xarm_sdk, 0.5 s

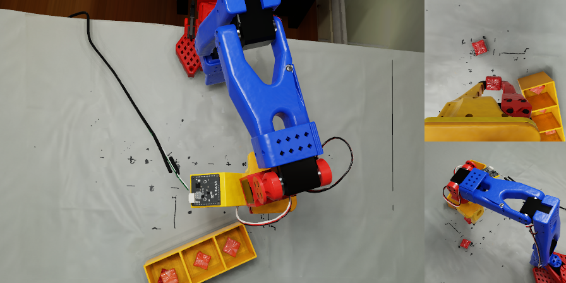R 211 67 56, -3 -1 -100, 100 8 -3, 21. Camera 240 -30 464, -23 9 -97, -4 99 10
arm.set_servo_cartesian([210.7, 66.6, 56.2, -178.5, 0.2, 94.9])
arm.set_gripper_position(156)

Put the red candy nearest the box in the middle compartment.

arm.set_servo_cartesian([213.5, 63.8, 61.9, -178.9, 0.2, 94.6])
arm.set_gripper_position(140)
